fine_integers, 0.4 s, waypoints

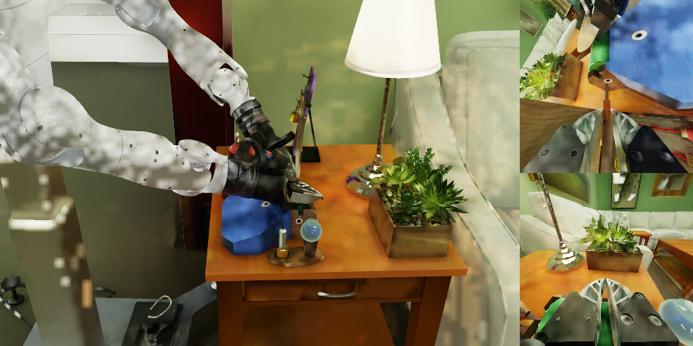R 624 -24 90, 93 18 -33, 18 -98 -2, 7. L 571 117 58, 54 -54 -65, -79 -7 -60, 11. Camera 527 -976 681, -2 87 -49, 100 3 0
62436,-2408,8998,-24538,-2068,-17425,692,57051,11715,5832,-18548,21008,-12931,1117

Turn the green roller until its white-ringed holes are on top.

60767,-2598,8633,-24616,-2097,-17323,684,57054,11700,5833,-18544,21000,-12921,12
